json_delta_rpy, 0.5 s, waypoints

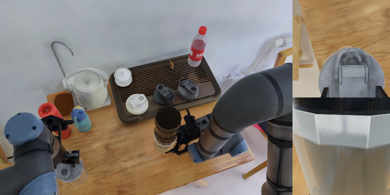R 366 -182 27, 1 94 -34, 100 -1 0, 78. L 348 181 206, -1 0 -100, -25 -97 0, 59. Camera 70 -12 1007, 47 -16 -87, -32 -95 0

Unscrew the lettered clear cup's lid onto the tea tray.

{"right": {"rotation": {"roll": -0.1, "pitch": 0.1, "yaw": 0.1}, "grip": 0.43}, "left": {"position": {"x": 2.6, "y": -2.2, "z": -8.4}, "rotation": {"roll": 0.0, "pitch": 0.1, "yaw": 0.0}, "grip": 0.10}}
